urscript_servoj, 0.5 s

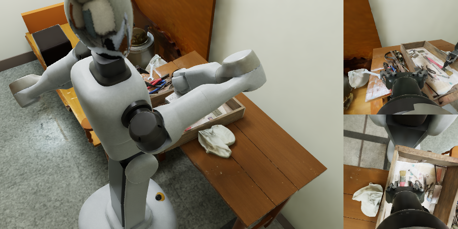R joints -141 -88 82 110 6 3 -51, 274 25 53, -7 -1 -100, -17 99 0, 41. L joints 130 -72 -73 -137 -27 30 32, 294 327 124, 78 -24 -58, -28 -96 1, 102. Camera -206 -668 1130, 35 55 -76, 85 -53 0
servoj([-2.4603, -1.5287, 1.4397, 1.9165, 0.1107, 0.0592, -0.8948]) # right
rq_move(152) # right
servoj([2.2658, -1.2611, -1.2782, -2.3873, -0.4777, 0.5212, 0.5499]) # left
rq_move(0) # left

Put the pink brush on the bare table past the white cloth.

servoj([-2.6129, -1.4591, 1.5278, 1.8161, 0.0713, 0.1694, -1.0316]) # right
rq_move(154) # right
